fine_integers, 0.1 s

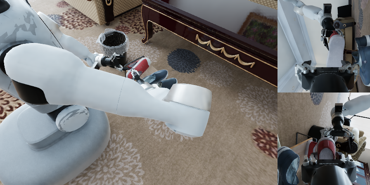R 422 -43 313, 38 87 -31, -16 40 90, 63. L 432 27 339, 38 -87 30, 17 -25 -95, 100. Camera 11 -527 1003, 39 42 -82, 74 -68 1
42241,-4286,31292,1128,22571,15288,6262,43220,2692,33946,-2955,16418,-22040,9989

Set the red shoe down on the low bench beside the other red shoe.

44625,-3030,29897,817,23551,13328,2206,42626,5319,34303,-2899,16950,-21875,10100
